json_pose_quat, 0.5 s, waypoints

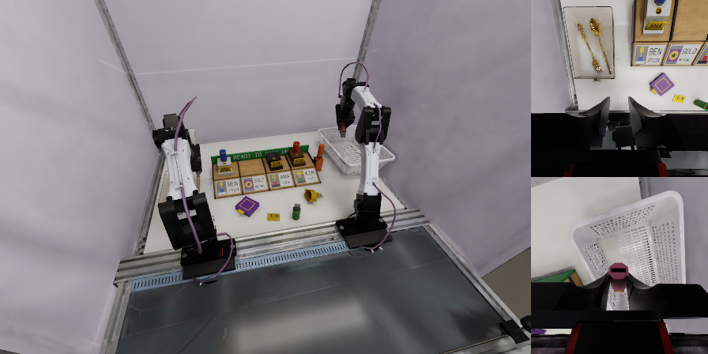R 499 -424 176, 46 -19 -87, -26 -96 7, 32. L 209 327 227, 58 0 -81, 0 -100 0, 38. Camera -432 176 756, 72 -14 -68, -19 -98 0
{"right": {"position": [0.499, -0.424, 0.176], "rotation": [0.068, 0.959, -0.119, 0.247], "gripper": 0.032}, "left": {"position": [0.209, 0.327, 0.227], "rotation": [0.001, 0.952, 0.001, 0.305], "gripper": 0.038}}

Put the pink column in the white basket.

{"right": {"position": [0.436, -0.470, 0.075], "rotation": [0.022, 0.976, -0.175, 0.128], "gripper": 0.000}}
